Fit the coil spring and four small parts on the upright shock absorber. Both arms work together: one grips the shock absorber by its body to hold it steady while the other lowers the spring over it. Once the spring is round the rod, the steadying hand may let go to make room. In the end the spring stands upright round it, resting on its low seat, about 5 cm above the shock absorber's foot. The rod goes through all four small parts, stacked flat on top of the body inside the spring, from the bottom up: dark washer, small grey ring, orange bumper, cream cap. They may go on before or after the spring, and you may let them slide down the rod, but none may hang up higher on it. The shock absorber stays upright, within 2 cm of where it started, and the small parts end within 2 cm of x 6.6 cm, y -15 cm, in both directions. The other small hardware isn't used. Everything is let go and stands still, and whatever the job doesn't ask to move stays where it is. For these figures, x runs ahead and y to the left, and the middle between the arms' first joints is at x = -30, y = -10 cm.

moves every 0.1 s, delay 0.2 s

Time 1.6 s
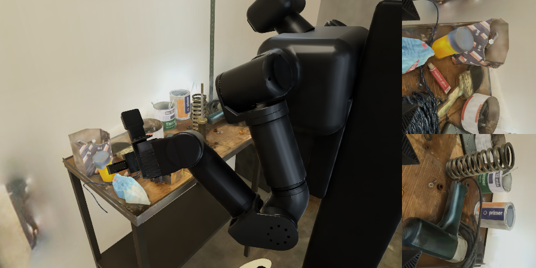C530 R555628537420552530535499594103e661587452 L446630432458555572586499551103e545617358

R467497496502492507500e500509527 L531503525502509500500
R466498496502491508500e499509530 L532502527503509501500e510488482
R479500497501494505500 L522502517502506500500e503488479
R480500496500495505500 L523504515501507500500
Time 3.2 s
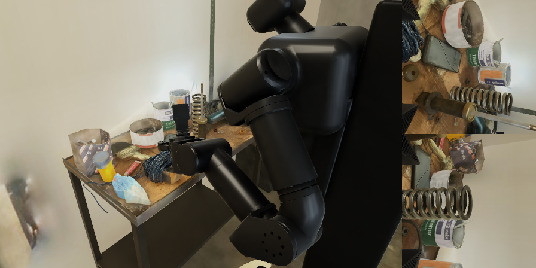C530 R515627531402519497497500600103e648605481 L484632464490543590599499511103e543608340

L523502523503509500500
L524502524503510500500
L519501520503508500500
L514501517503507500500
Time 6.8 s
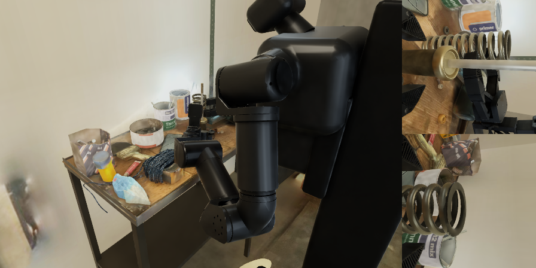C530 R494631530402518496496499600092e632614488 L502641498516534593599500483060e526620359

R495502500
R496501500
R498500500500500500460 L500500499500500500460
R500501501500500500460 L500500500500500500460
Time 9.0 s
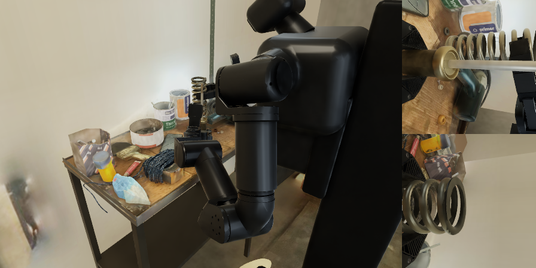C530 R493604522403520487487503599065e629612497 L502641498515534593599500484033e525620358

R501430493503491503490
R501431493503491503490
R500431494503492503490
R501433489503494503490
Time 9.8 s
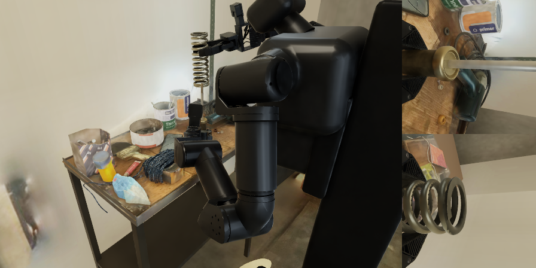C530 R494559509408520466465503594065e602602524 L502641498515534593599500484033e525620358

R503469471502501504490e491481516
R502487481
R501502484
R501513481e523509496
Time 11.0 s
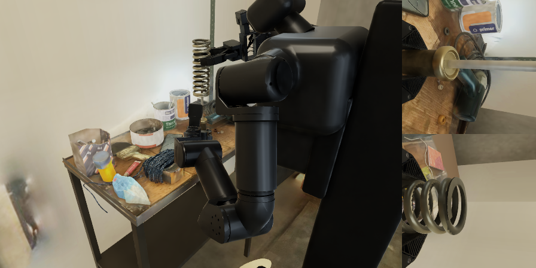C530 R495570493407517467466499594065e615608515 L502641498515534593599500484033e525620358

R501519497
R501518497
R501515498
R501512499e515494498
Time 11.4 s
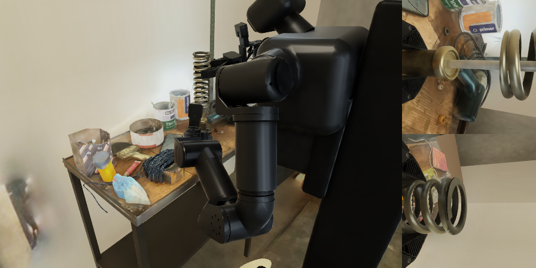C530 R496579492408518466466499594065e625609509 L502641498515534593599500484033e525620358

R501509499e513494500
R500507500
R500505499
R500503499
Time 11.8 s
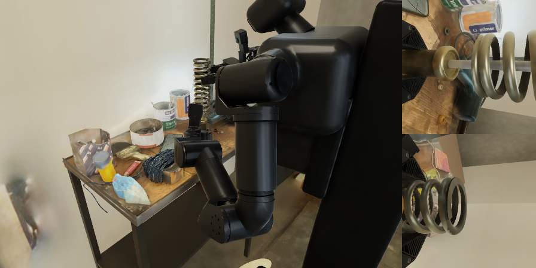C530 R496583492408518466466500594065e629608508 L502641498515534593599500484033e525620358

R500503499
R500503500
R500503500e507495502
R500501499e505495503
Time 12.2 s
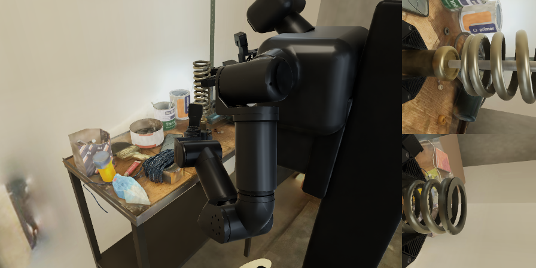C530 R496586492408518466466500594065e631607507 L502641498515534593599500484033e525620358

R501499499
R500497500
R500496500
R500496500
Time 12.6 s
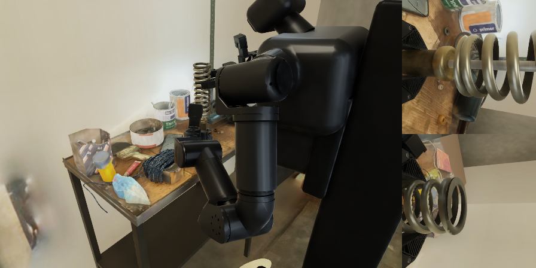C530 R496587492408518466465500594065e632606507 L502641498515534593599500484033e525620358

R500496500
R500497500
R500498500
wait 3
R500502500
R500505500
R500515499
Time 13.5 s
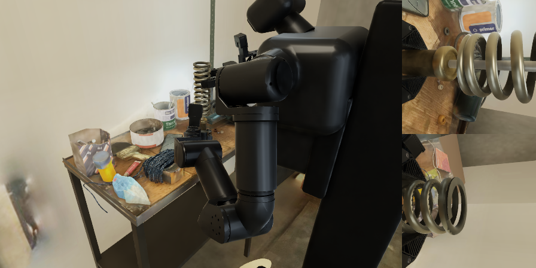C530 R496586492408517466466499594065e633606507 L502641498515534593599500484033e525620358

R500523499
R500524499 L500500500500500500518
R501521498 L500500500500500500518
R501516499 L500500500500500500527
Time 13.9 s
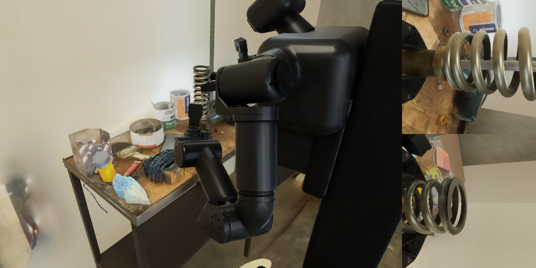C530 R495592492407517466466499594065e635606505 L502641498515534593599500484034e525620358

R501513499 L500500500500500500518
R500510499 L497494486502500500510
R500508499 L495488473504500500500
R500506500 L490490469
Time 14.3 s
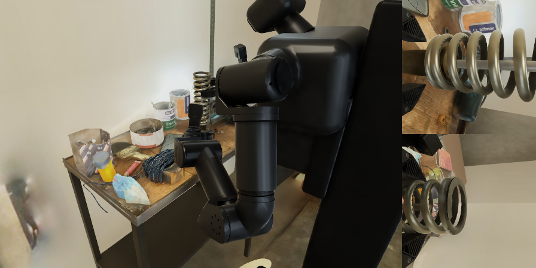C530 R496596492407517466466499594065e637606503 L503640496517533593598499483060e525618356

R500505500 L491490469502499500500
R501505499 L491485468504499500500
R501506499 L491486465503498500500
R500505500e502497503 L493491474
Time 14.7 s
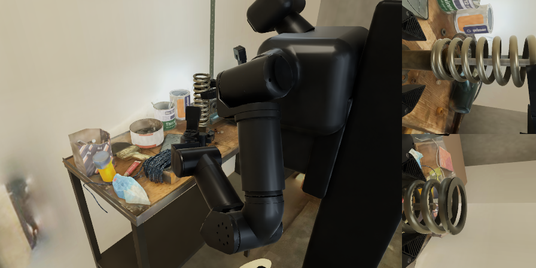C530 R496597492407517466466499594065e638606503 L501634484517527595599500483060e528614346

R500507500e503497503 L493491475502499500500
R500510500 L492486470503500500500
R500512499 L490487465503499500500
R501509499 L492492476
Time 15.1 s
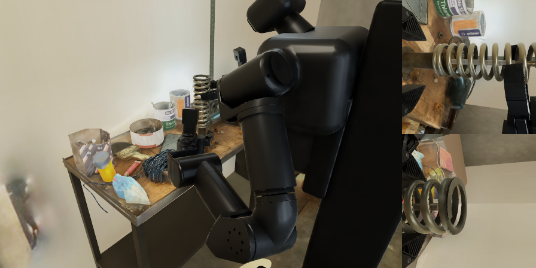C530 R495599492407517466466499594065e638605503 L499629473517523596599499483060e532608338

R501516499 L493493476501499500500
R501523499 L493487472502500501500
R501523498 L493491475501499501500
R500521498 L495494481501499500500
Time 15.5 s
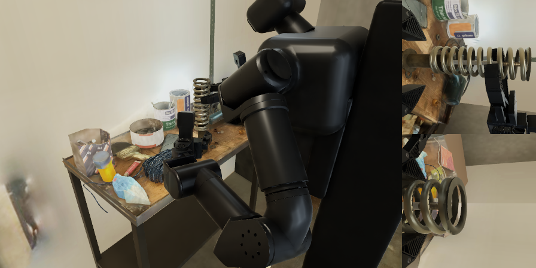C530 R496605492407518466466498594065e639605502 L497624463517519597598499483060e535602331

R500520499 L495494485
R501520499 L494496487
R501513499 L496497491501499501500
R500511498 L497498495
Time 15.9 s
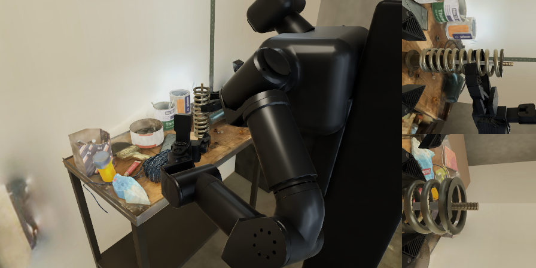C530 R496612492408518466465499594065e640605500 L496621457517518597599499483060e538598328

R500510498 L496500498
R501510498 L496500499
R501509498 L496500499
R500506498 L496500499
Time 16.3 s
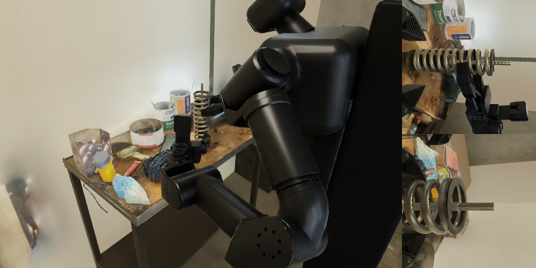C530 R496615492408518466466499594065e640606499 L496621456517517597599499483060e539597327

R500506498 L497499499
R500506499 L498499499
R500506499
R501506498
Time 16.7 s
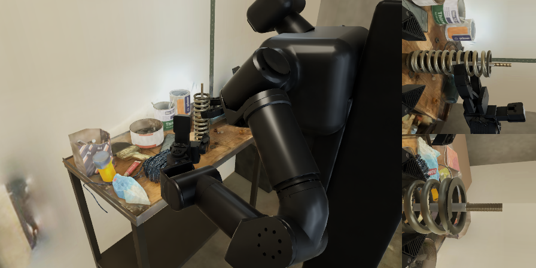C530 R496617492408518466466499594065e640606498 L496621456516517597599500484060e539597327

R501505498
R500504498499499500527
R500503499499499500527
R500503500499500499524
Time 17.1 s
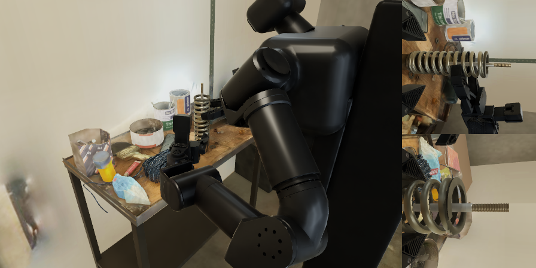C530 R496618492408517466465499594066e640606498 L495621456516517597599500484060e539597327

R501506500499500498511
R501505500
R501504500
R500504500
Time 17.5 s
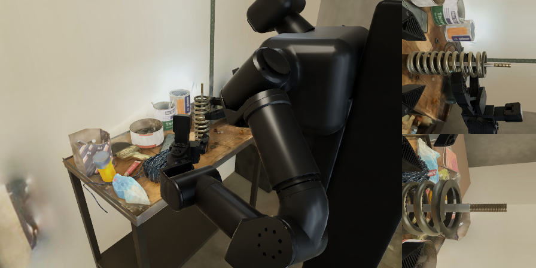C530 R496617492408517465465500594090e640606498 L495621456516517597599500484060e539597327

R500503500
hold
hold
hold
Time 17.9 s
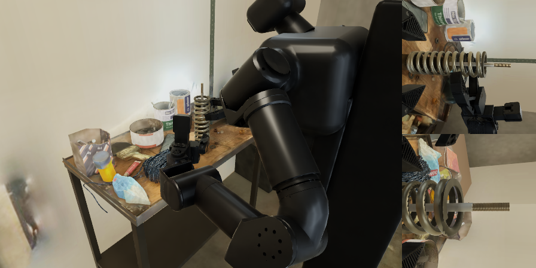C530 R496618492408518465465500594090e641605499 L495621456516517597599500484060e539597327

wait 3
R511503505503500495500
R521506510505499489500
R525512514506498487500
R524519516507498487500
R520519513506499489500
R518520512505498489487
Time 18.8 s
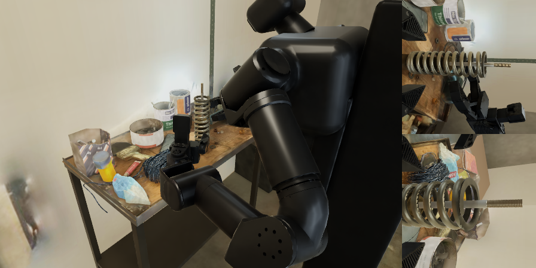C530 R505624497413536465463500593090e645599504 L495621456516517597599500484060e539597327

R518526512505498488487
R516526514506499488490
R515528514506498488476
R512528512506498488479
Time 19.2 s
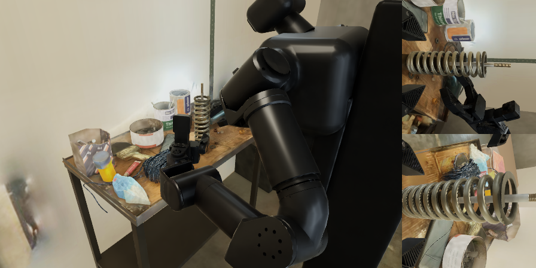C530 R512635501422552467461501592079e646594510 L495621456516517597599500484060e539597327

R510526511506498489484
R505514507504499494494
R503512505503499494500e493502506
R503515504503499493500
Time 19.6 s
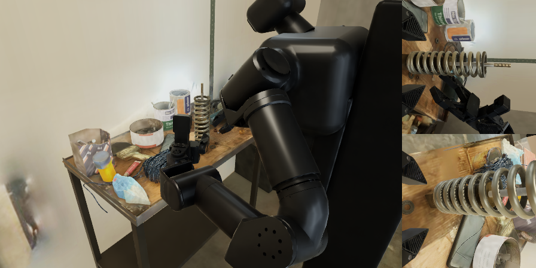C530 R516644505431565469459500591059e644591516 L495621456516517597599500484060e539597327

R501512503503499494500
R501510503503499495500
R500508503503499497500
R500505502502499498500
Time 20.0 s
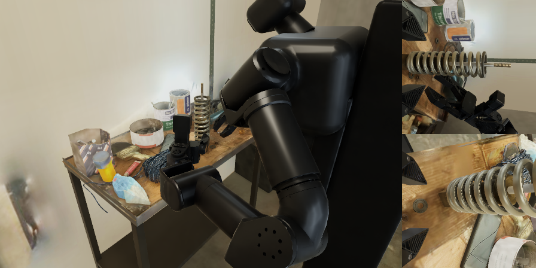C530 R518650506438573471458500591059e640592518 L495621456516517597599500484060e539597327

R500505501501500497500
R499504501502500497500
R497504500502499498500
R497503500502499498500
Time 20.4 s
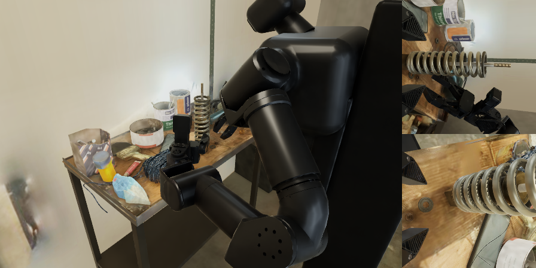C530 R518653507441576472458500591059e638593520 L495621456516517597599500484060e539597327

R498504500502500497500
R498503500
R498500499
hold
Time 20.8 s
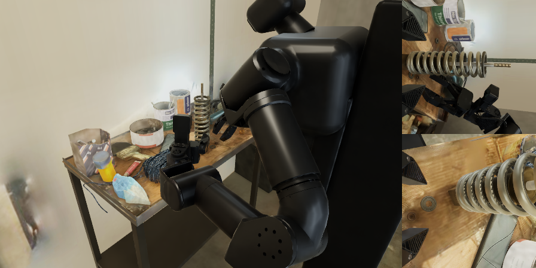C530 R518655507444579474457500590059e635594521 L495621456516517597599500484060e539597327

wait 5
R495505497
R491511495
R493509495
R494507496
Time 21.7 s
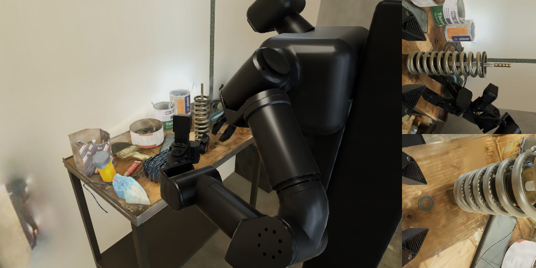C530 R516657506444579474457499590059e633595520 L495621456516517597599500484060e539597327

R493508497
R494508496
R495506497
R497504499
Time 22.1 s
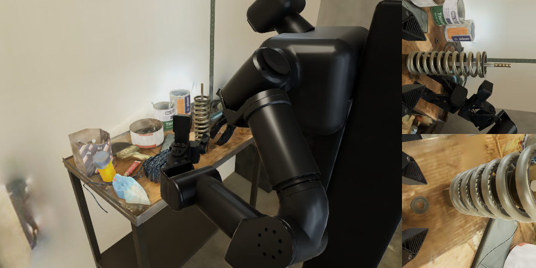C530 R513660504444579474457499590059e631598520 L495621456516517597599500484060e539597327

R497503499
R497504499
R497504498
R498503499
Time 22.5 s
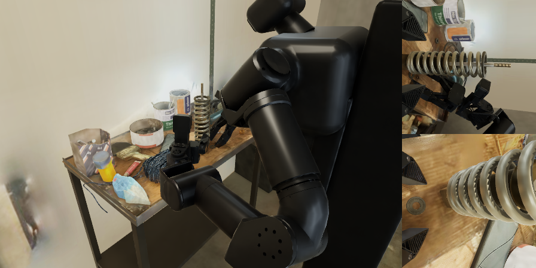C530 R512661504444579474457499590059e630599519 L495621456516517597599500484060e539597327

R498503499
R498503500
R498503499
R499502500
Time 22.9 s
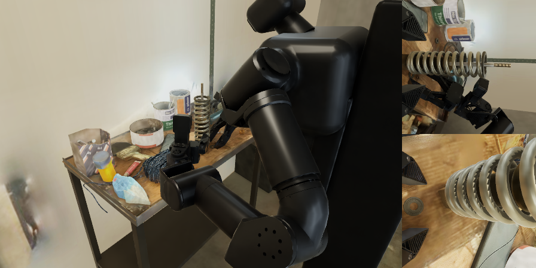C530 R511662503444579474457499590059e629600519 L495621456516517597599500484060e539597327

hold
hold
R500501500500500499460
R500501500500500499460
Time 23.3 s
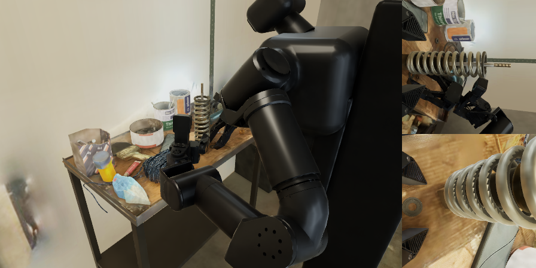C530 R511662503444579474457499590059e628600519 L495621456516517597599500484060e539597327

R500500500500500500460
R501500501500500500469
R501501501500500499474
R501501500500500499474
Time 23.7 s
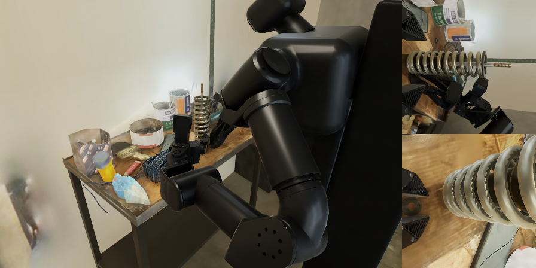C530 R511662503444579474457500590027e628600519 L495621456516517597599500484060e539597327

R500501500500500500474
hold
hold
hold
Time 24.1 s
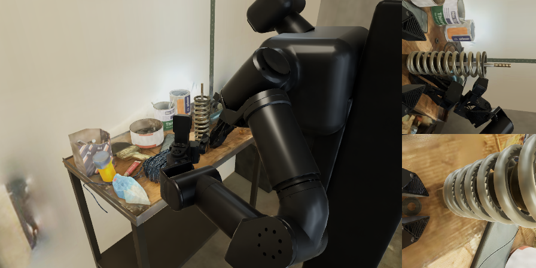C530 R511662503444579474457500590027e628600519 L495621456516517597599500484060e539597327

hold
R504491498
R508481497500499500490
R512464497
R515454498
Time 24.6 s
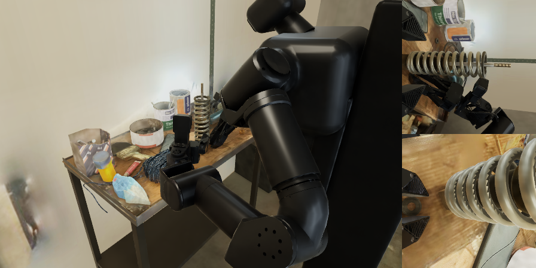C530 R513660502445579473457500590027e629599519 L495621456516517597599500484060e539597327

R513446499
R512442500
R507439502
R502437503
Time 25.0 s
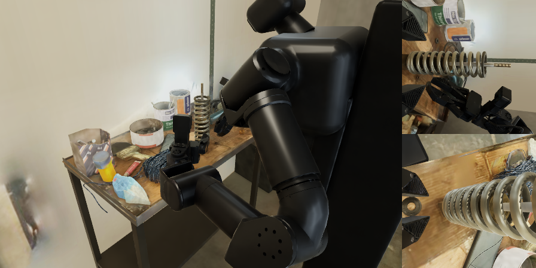C530 R520641501446579472457502590027e630595522 L495621456516517597599500484060e539597327

R495435502502500503490
R491434501502500504490
R486431506503501503490e467440549
R485423506503501502490e464429549
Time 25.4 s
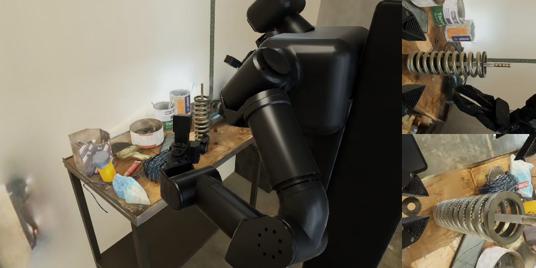C530 R521621499446579471456503590027e623590530 L495621456516517597599500484060e539597327

R479417502502501502490e462417545
R473412500502502502490e461412538
R469423501502503502490e462421527
R467437500502503502490e464435516
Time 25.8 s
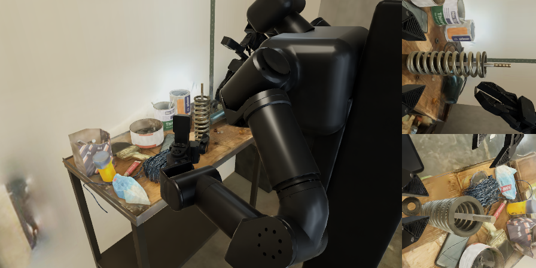C530 R516601497446579471455502589027e612572541 L495621456516517597599500484060e539597327

R471457499503502502490e472454508
R479475496
R490489496
R496495498
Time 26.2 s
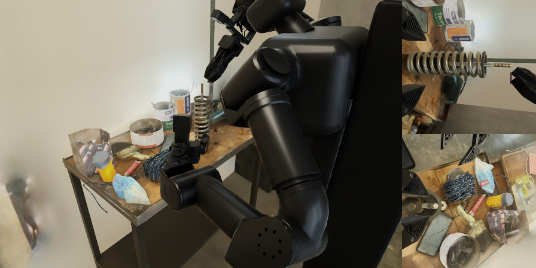C530 R506584496445579474457500590027e602554547 L495621456516517597599500484060e539597327

R499497499
R499498499
R499498499
R499498498
R499498499
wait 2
